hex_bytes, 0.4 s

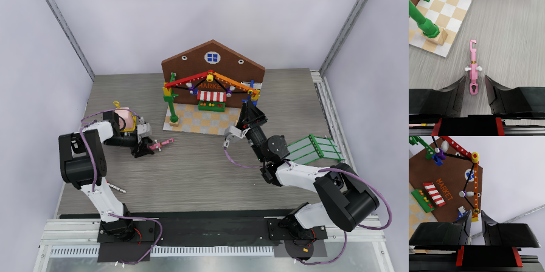R 127 696 524, -45 -29 84, 47 -88 -5, 23. L -241 934 488, 81 56 19, 25 -4 -97, 47. Camera 966, -2 87 50, 100 2 0

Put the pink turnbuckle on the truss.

800800800800800800BFF7DB7FD85080080080070D
